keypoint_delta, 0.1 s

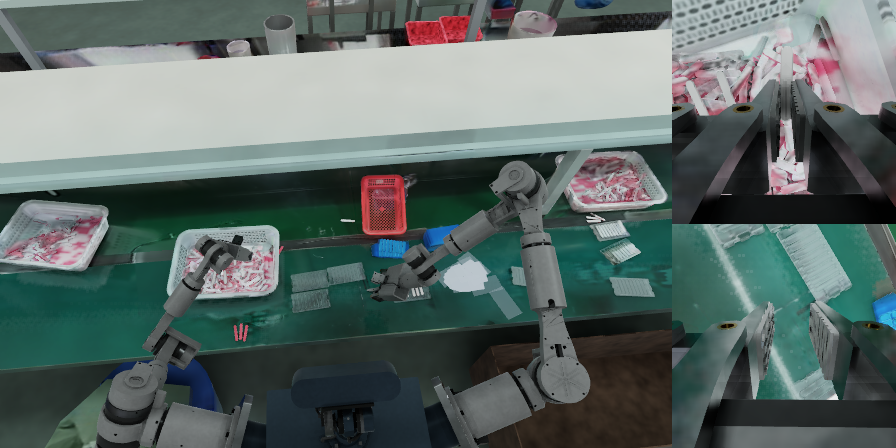R 102 1166 559, -35 87 35, 38 -21 90, 24. L -319 1197 689, 11 91 41, 97 0 -26, 7. Camera 1295, -1 83 56, 100 1 0

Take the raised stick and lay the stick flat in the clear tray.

R496492500494500490488497501 L499488498502500499512499500
